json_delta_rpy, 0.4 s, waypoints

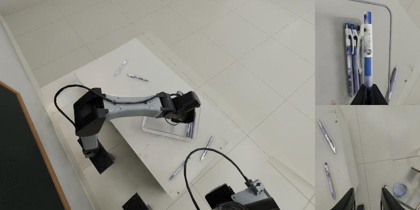R 259 -285 277, 45 -11 -89, -20 -98 2, 28. L 429 -15 106, 47 -25 -85, 50 -72 49, 7. Camera 134 -118 809, 29 33 -90, 75 -67 0

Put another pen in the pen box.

{"right": {"position": {"x": 0.0, "y": 0.0, "z": 0.1}}, "left": {"position": {"x": -5.0, "y": 1.0, "z": -80.5}, "rotation": {"roll": 0.1, "pitch": 0.5, "yaw": -0.2}, "grip": 0.03}}
